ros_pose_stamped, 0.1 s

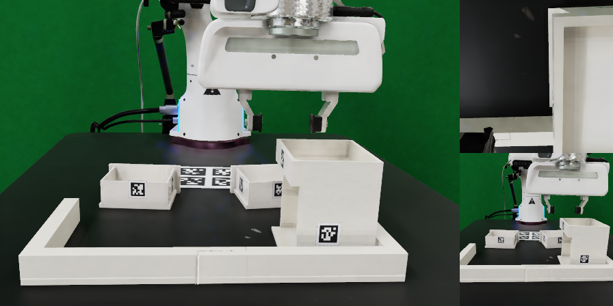R 574 46 152, 4 0 -100, 5 100 0, 59. Camera 1107 -76 242, -97 11 -23, 10 99 3
pose: {position: {x: 0.5737, y: 0.0465, z: 0.1518}, orientation: {x: 0.026, y: 0.999, z: -0.001, w: 0.018}}
gripper: {position: 0.0587}

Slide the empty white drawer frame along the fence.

pose: {position: {x: 0.5731, y: 0.0497, z: 0.1523}, orientation: {x: 0.030, y: 1.000, z: 0.001, w: 0.001}}
gripper: {position: 0.0597}
